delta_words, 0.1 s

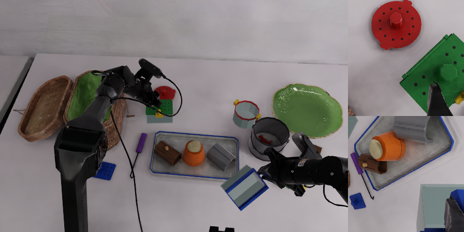R 236 775 426, -44 79 42, 62 61 -50, 13. L -70 835 733, 37 84 40, 73 1 -68, 38. Camera 957, 0 78 62, 100 0 0

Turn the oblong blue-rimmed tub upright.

R right 16 down 18 away 3 tipnear 10 cw 7 tipleft 2 close 13 L down 1 near 1 tipaway 0 close 1
